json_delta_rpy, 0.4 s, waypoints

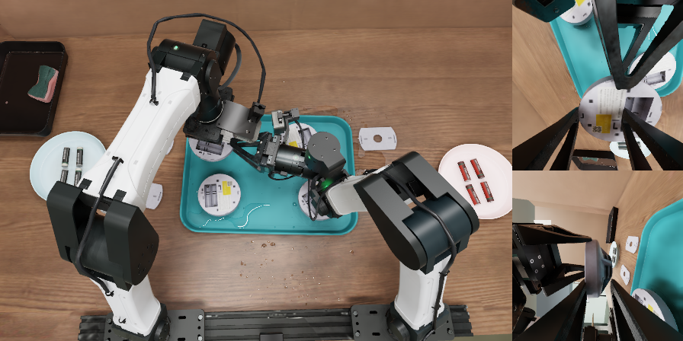R 351 75 142, 29 96 -2, 11 -6 -99, 32. L 385 116 164, 12 -3 -99, -95 28 -13, 53. Camera 63 35 809, 33 0 -94, -3 -100 -1

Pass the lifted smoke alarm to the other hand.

{"right": {"position": {"x": 0.7, "y": 3.7, "z": 3.8}, "rotation": {"roll": 0.5, "pitch": -0.1, "yaw": 0.2}, "grip": 0.00}, "left": {"position": {"x": 0.2, "y": 0.1, "z": -0.5}, "rotation": {"roll": -0.2, "pitch": -0.3, "yaw": 0.0}, "grip": 0.13}}
